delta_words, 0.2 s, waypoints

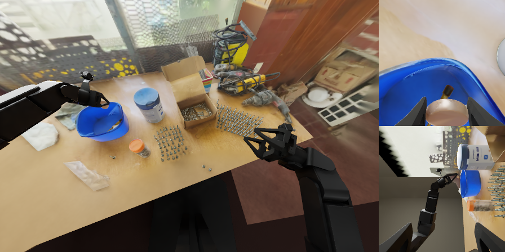R 208 315 146, -85 -1 53, -1 100 1, 64. L -431 406 372, 10 87 48, 99 -3 -16, 40. Base. Camera 568, 1 87 50, 100 -1 0

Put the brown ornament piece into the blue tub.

R right 0 ccw 1 open 1 L left 9 down 6 away 2 close 40 B500500500
